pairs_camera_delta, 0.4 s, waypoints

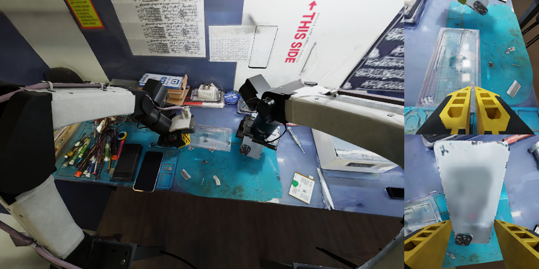R 172 16 567, 8 33 94, 93 33 -19, 67. L -52 22 594, 68 48 56, -10 81 -58, 4. Camera 560, -5 -54 -84

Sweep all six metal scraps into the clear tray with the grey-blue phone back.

R: position x=+17 y=-53 z=+8 rotation rx=+9.6 ry=-2.0 rz=-8.5 grip=-20 | L: position x=+7 y=+30 z=-53 rotation rx=+2.0 ry=+3.8 rz=-1.5 grip=-4
